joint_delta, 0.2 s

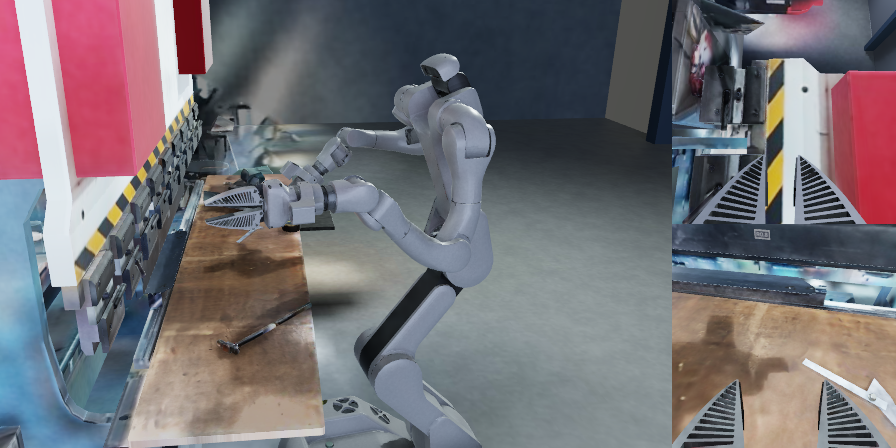R joints -121 -38 41 -140 63 -51 -12, 281 -408 91, 74 1 -67, 2 -100 0, 86. L joints 70 3 -20 -131 -102 8 43, 521 375 400, 99 10 0, 0 0 100, 30. Base. Camera 611 1672 838, -25 -91 -34, -96 27 0

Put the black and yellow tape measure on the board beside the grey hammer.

R457515538503474524554502 L500500500500500500500502 B500500500
